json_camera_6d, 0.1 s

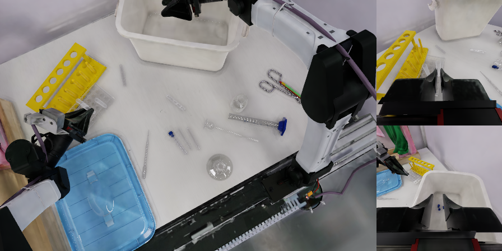R -56 -301 603, -98 2 19, 3 -97 23, 27. L -292 -43 697, 44 -85 29, 90 42 -13, 10. Camera 741, -1 -21 -98
{"right": {"position": [-0.056, -0.301, 0.603], "rotation": [-0.194, -0.230, -0.954, 0.026, -0.973, 0.229], "gripper": 0.027}, "left": {"position": [-0.292, -0.043, 0.697], "rotation": [0.009, -0.317, -0.948, 0.900, 0.415, -0.131], "gripper": 0.010}}

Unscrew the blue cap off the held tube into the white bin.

{"right": {"position": [-0.056, -0.301, 0.603], "rotation": [-0.194, -0.229, -0.954, 0.026, -0.973, 0.229], "gripper": 0.028}, "left": {"position": [-0.293, -0.039, 0.705], "rotation": [0.015, -0.304, -0.952, 0.897, 0.424, -0.122], "gripper": 0.000}}
